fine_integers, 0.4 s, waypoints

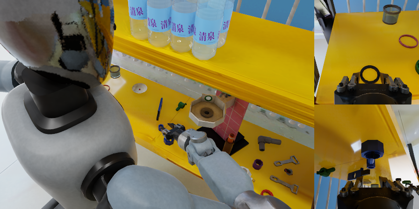R 394 182 63, 15 86 -49, -99 17 1, 38. L 172 734 11, 69 17 -70, 23 -97 0, 47. Camera -61 -361 924, 42 56 -71, 80 -60 0
39435,18204,6335,-14162,16878,8303,3769,17193,73429,1121,-27986,-3228,-11663,4723

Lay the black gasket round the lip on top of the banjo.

39439,18205,6339,-14161,16892,8311,3784,17250,73355,2851,-27969,-3233,-11673,4236
